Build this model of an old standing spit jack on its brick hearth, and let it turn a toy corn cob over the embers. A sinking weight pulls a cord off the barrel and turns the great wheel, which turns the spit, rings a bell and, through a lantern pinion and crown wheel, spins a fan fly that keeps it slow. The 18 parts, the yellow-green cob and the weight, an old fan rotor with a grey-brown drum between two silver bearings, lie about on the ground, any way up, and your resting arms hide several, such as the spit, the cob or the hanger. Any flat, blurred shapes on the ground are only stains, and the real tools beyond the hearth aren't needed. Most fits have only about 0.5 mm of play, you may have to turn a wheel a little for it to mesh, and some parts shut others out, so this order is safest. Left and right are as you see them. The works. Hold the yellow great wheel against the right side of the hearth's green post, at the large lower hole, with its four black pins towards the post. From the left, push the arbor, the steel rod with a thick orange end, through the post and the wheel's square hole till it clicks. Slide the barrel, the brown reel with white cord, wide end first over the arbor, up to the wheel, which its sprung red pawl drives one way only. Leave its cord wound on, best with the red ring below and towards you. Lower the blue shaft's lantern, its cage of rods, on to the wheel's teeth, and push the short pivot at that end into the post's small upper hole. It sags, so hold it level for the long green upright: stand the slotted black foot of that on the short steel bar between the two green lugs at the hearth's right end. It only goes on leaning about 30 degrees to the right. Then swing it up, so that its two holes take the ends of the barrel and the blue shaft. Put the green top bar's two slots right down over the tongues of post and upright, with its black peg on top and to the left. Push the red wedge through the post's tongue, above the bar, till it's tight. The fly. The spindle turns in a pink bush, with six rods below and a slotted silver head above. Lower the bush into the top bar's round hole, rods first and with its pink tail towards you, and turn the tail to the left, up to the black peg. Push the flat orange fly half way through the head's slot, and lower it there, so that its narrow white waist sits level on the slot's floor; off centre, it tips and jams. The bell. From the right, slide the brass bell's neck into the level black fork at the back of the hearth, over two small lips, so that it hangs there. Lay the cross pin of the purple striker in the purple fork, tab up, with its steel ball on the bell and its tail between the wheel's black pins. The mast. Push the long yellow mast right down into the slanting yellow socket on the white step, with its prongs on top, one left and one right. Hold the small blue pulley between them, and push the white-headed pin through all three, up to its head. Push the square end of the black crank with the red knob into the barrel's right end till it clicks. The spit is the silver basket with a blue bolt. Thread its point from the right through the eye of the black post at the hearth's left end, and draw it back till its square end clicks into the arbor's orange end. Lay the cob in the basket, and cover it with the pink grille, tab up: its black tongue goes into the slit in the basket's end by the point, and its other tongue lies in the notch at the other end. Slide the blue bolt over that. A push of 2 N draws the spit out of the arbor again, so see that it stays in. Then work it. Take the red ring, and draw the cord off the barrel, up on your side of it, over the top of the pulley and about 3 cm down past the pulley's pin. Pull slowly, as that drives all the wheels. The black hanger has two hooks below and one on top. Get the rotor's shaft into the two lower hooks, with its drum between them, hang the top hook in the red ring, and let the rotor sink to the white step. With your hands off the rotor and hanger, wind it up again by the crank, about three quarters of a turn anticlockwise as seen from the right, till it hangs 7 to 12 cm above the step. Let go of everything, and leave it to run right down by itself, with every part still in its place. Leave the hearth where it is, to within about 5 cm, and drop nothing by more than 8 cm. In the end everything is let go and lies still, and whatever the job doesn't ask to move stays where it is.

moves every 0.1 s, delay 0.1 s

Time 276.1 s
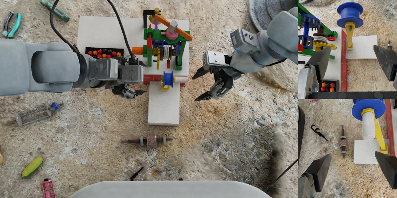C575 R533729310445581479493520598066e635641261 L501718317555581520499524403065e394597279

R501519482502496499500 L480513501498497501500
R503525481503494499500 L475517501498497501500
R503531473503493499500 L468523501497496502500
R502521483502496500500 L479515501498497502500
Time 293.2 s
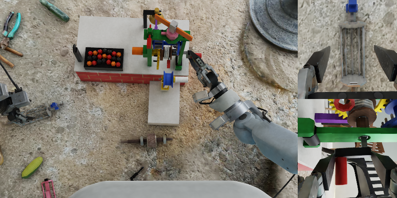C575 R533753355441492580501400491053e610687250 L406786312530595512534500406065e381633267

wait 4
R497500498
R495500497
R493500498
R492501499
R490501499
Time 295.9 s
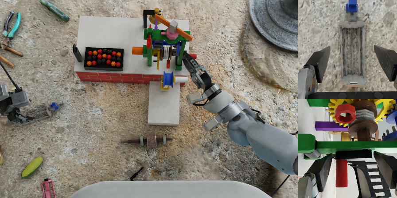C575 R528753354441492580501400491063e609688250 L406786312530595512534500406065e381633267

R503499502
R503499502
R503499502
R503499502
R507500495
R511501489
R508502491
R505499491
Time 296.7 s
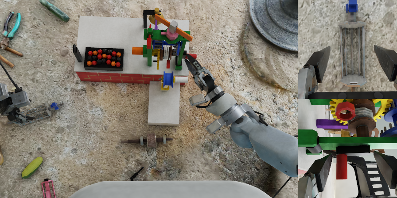C575 R532754351441492580500400491063e611687248 L406786312530595512534500406065e381633267

R506496491
R507497490
R505497492
R503497492
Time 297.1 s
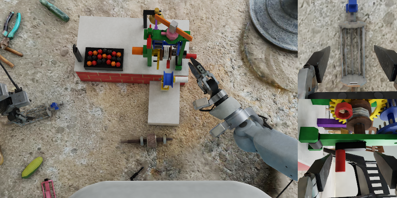C575 R534753349441492580500400491063e613686247 L406786312530595512534500406065e381633267

R504498493
R504498493
R504498493
R502499495
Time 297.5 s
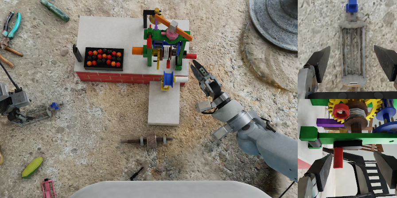C575 R536752346441492580500400491063e614685245 L406786312530595512534500406065e381633267

R500500497
hold
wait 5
L504512501499499501500
L507522501499499502500
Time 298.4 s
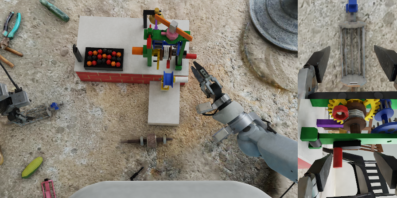C575 R536752346441492580500400491063e615685245 L406787313530595511535500406065e382634268

L507523500
L503519499499500502500
L502515501
L503513502
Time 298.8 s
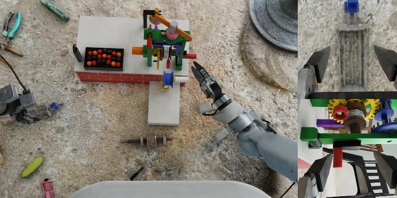C575 R536752346441492580501400491063e615685245 L409796313528596510535500406065e386640272

L500508501
L501507500
L502507501
L503508501
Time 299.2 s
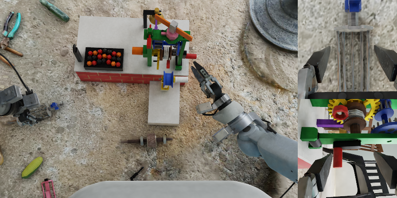C575 R536752346441492580500400491063e615685245 L410799313528596510535500406065e388643273

L501507501
L501507501e501508498
L501505501
L501503500
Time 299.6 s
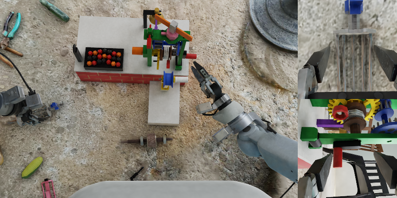C575 R536752346441492580500400491063e615685245 L410801314528595510535500406065e388645273

hold
L500501499500500500460
L499500499500500500460
L499500499500500500460
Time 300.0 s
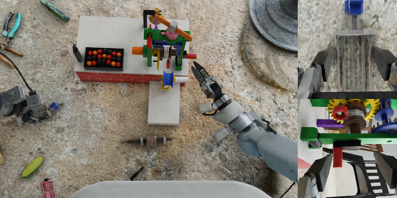C575 R536752346441492580500400491063e615685245 L410801314528595510535500406048e388646273

L499500500500500500460
L499500500500500500460
L500500500500500500460
hold
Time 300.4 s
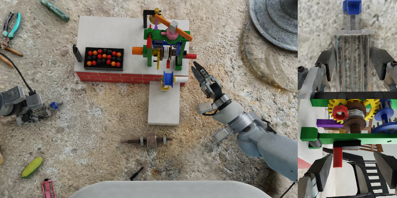C575 R536752346441492580500400491063e615685245 L410800313527596510535500406048e387642273

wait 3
L505478501
L510455503500502500490
L530452512501506499490
L548462515501509498490
L549474513500509498490e502488506
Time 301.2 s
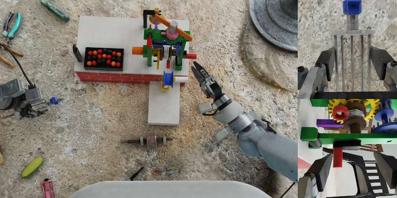C575 R536752346441492580500400491063e615685245 L419786317528596509528500404048e385634272

L539480511500508499490e503493505
L536483511500507499490
L525488508500505499490
L524487508500505499490
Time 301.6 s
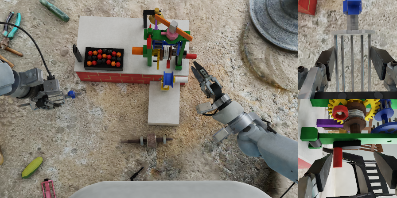C575 R536752346441492580500400491063e615685245 L433779321530595505518500402048e387630276

L526486508500506500490
L535483511500507500490
L524488508500505500490
L523488508500505499490e504499504
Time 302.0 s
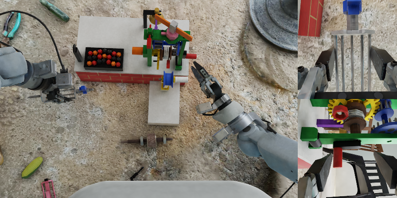C575 R536752346441492580500400491063e615685245 L443774324530595502510499401048e390628280

L526486508500506500490e505499505
L536483511501507499490
L526487507500505499490
L523488508500505499490
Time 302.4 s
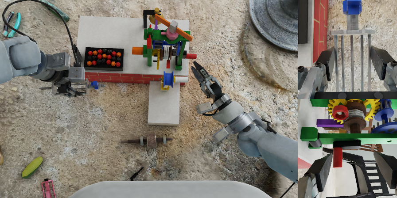C575 R536752346441492580500400491063e615685245 L452769327531595500503500400048e393627283

L526486509500506500490
L533482513501507500490
L522487510501505500490
L522488508500505499490
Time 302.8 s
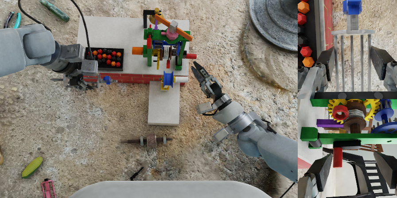C575 R536752346441492580500400491063e615685245 L463764330531595497494499400048e399625288

L526487508500506500490
L534482514501507499490e515500511
L523487511500504500490e509501506
L520489512500503500490
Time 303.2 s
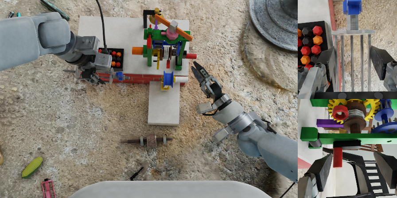C575 R536752346441492580500400491063e615685245 L473759334531595495487499401048e403624292

L522490512500505500490
L524488514501505499490
L519489514501504499490
L509494508
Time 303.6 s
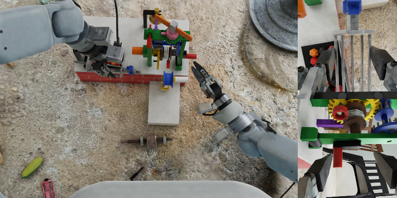C575 R536752346441492580500400491063e615685245 L480755337531595493480499402048e408624295

L504496511
L501498513
L502499514
L501500510
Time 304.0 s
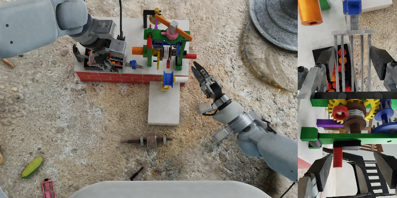C575 R536752346441492580500400491063e615685245 L481754342531595493479499402048e411625296

L501500508
L501499508
L502499508
L501499509
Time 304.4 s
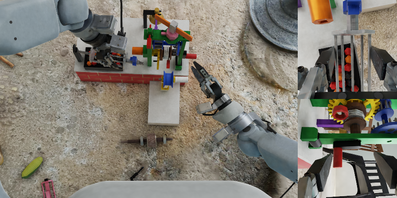C575 R536752346441492580500400491063e615685245 L482754345531595493479499402048e413625297

L501500506
L500500503
hold
hold
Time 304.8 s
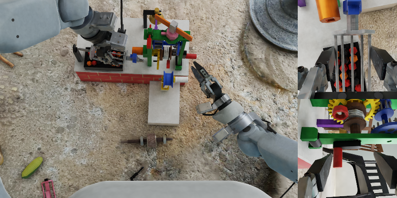C575 R536752346441492580500400491063e615685245 L482754346530595493479499402048e413625298

hold
L498498498500501501490
L496497497501502501490
L496497497
L495499499
L494499501
L492499502
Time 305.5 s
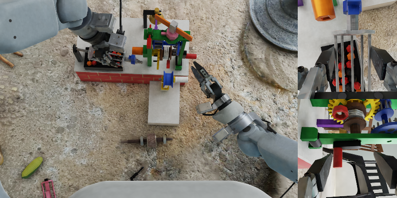C575 R536752346441492580500400491063e615685245 L480754345530595493478500402048e412625297

L491499503
L491500503
L491500503
L490500503
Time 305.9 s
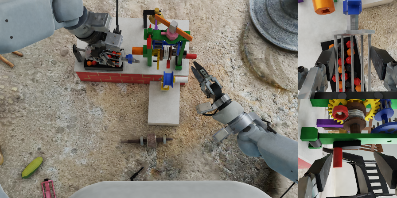C575 R536752346441492580500400491063e615685245 L478753345530595493478500403048e411624297

L488501503
L492500503
L496500502
hold
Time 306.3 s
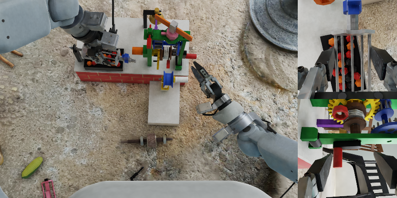C575 R536752346441492580500400491063e615685245 L475753346530595493478500402048e410624296

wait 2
L496500502
L495500504500498501490
L493500506500496501490
L493500507500496500490
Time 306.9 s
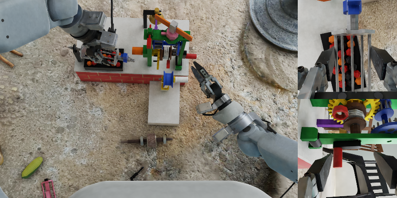C575 R536752346441492580500400491063e615685245 L474754347530595493480499402048e410624296

L493500506501496500490
L493500506501496500490
L495499505500496500490
L498499506500494500490
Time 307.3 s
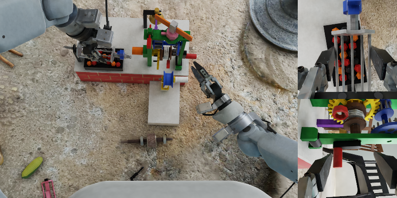C575 R536752346441492580500400491063e615685245 L471754349530595495485500401048e409625295

L500500508500492500490
L501500508500492500490
L502500505500495500490
L501500502
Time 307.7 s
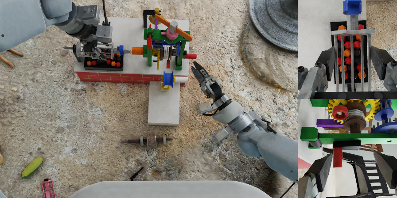C575 R536752346441492580500400491063e615685245 L471754351530595498494500400048e408625295

hold
hold
L500499501
L500499502502499500490
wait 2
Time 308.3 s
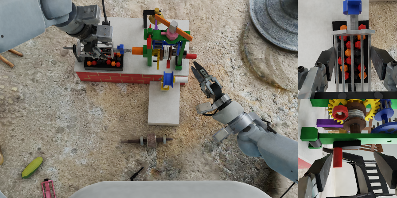C575 R536752346441492580500400491063e615685245 L471754352530595500496501400048e408625295

hold
hold
L502499500
L504499500
L505499500
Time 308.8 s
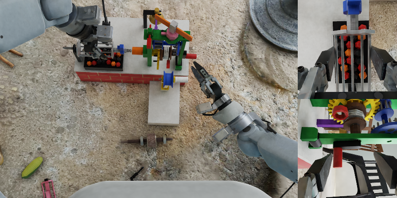C575 R536752346441492580500400491063e615685245 L472754352529596500496501400048e408625295

L505499500
L506499500
L506499500
L507499500
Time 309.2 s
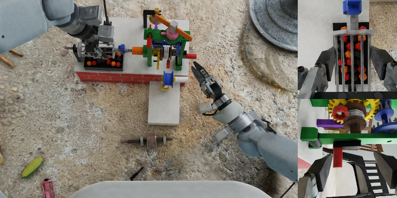C575 R536752346441492580500400491063e615685245 L473754352529596500495501400048e408625295

L505499500
L504499500
L505499500
L505500500
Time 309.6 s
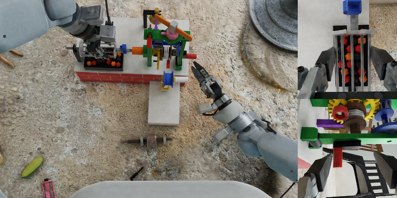C575 R536752346441492580500400491063e615685245 L474753352529596500495501400048e409625295

L505500500
L504499500
L504499500
L505500500
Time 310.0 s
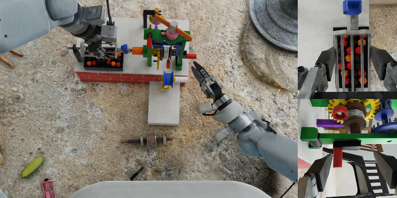C575 R536752346441492580500400491063e615685245 L474753352529596500495501400048e409625296

L505500500
L505500500
L504500500
L504500500
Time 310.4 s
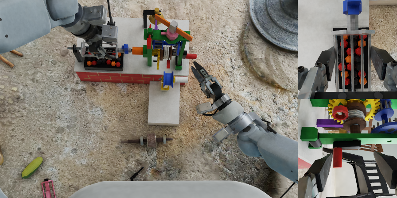C575 R536752346441492580500400491063e615685245 L475753352529596500495501400048e410625296

L504500500
L505500500
L503500500
L502500500
hold
